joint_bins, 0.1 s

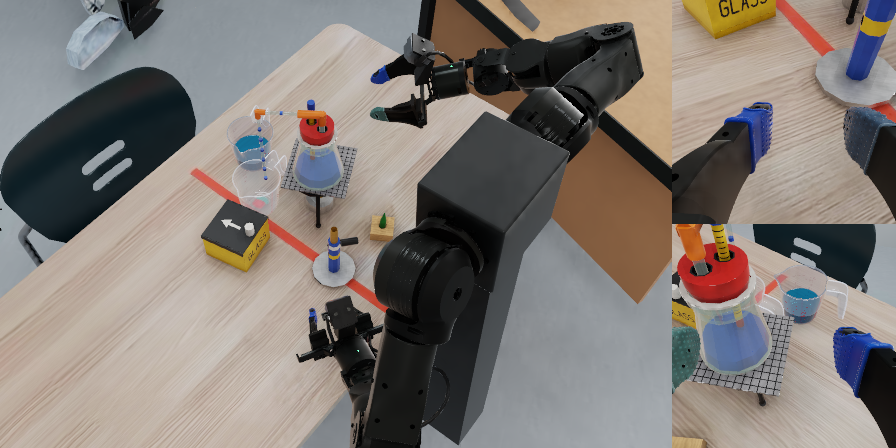R joints 22 82 -52 97 64 20 17, 329 -224 253, 75 55 -36, 60 -80 1, 77. L joints 14 -37 49 76 -30 12 -37, 194 85 60, 83 -46 -33, -48 -88 0, 41. Camera -186 544 1206, 35 -44 -83, -78 -63 1

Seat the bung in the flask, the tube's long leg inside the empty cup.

128 128 128 128 128 128 129 217 128 128 128 128 128 128 128 115
